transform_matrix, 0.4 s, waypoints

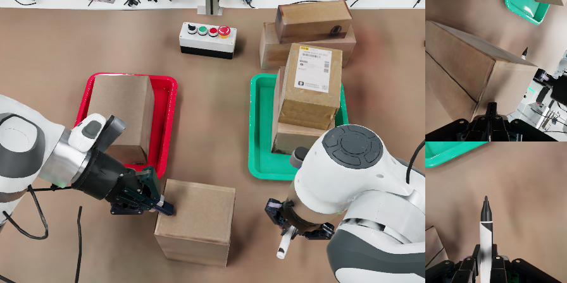R 196 -161 118, -3 4 -100, -43 -90 -3, 16. L 210 85 221, -22 -76 -61, 27 -65 71, 0. Camera -8 -3 860, 49 0 -87, 0 -100 0
right matrix: 0.900 -0.434 -0.032 0.196 -0.433 -0.900 0.044 -0.161 -0.048 -0.026 -0.999 0.118; gripper: 0.016
left matrix: 0.937 0.273 -0.217 0.210 0.014 -0.651 -0.759 0.085 -0.349 0.708 -0.614 0.221; gripper: 0.000

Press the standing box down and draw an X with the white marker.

right matrix: 0.873 -0.478 0.098 0.206 -0.474 -0.878 -0.063 -0.191 0.116 0.008 -0.993 0.066; gripper: 0.000
left matrix: 0.940 0.264 -0.216 0.210 0.015 -0.666 -0.746 0.088 -0.341 0.698 -0.630 0.215; gripper: 0.001
